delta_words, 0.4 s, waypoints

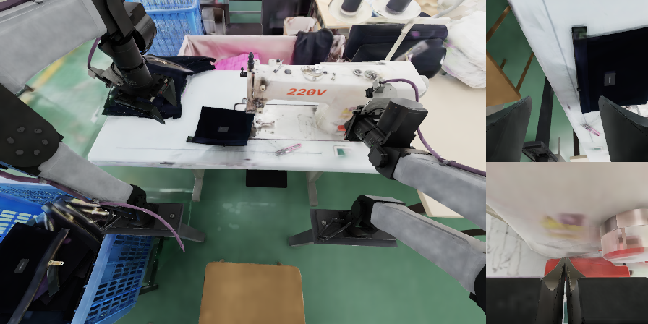R 335 466 381, 4 40 91, 100 -1 -4, 0. L -232 384 368, -8 100 3, 30 0 95, 70. Camera 558, -2 89 46, 100 2 0

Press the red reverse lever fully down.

R left 1 down 41 near 20 tipnear 4 L right 0
